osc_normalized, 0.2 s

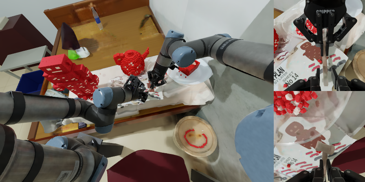R 455 106 55, -42 25 -87, -51 -86 0, 10. L 400 141 75, 55 -35 -76, -53 -85 0, 27. Camera 121 27 654, 42 25 -88, 27 -95 -14

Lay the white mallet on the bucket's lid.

[0.000, 0.000, 0.000, 0.000, 0.000, 0.000, 1.00, -0.003, 0.002, 0.012, 0.000, 0.000, 0.000, 0.40]
